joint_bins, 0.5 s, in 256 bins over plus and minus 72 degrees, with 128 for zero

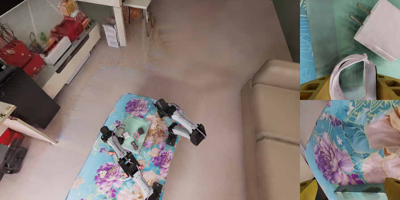R joints -27 44 36 -46 7 98, 187 -368 132, 46 -37 -80, -65 48 -59, 74. L joints -29 138 122 -69 19 63, 404 -34 54, -8 -33 -94, -100 6 6, 44. Camera 32 241 1269, 19 -50 -84, -94 -35 0

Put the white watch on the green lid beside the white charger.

128 128 128 128 128 128 199 128 128 128 128 128 128 169
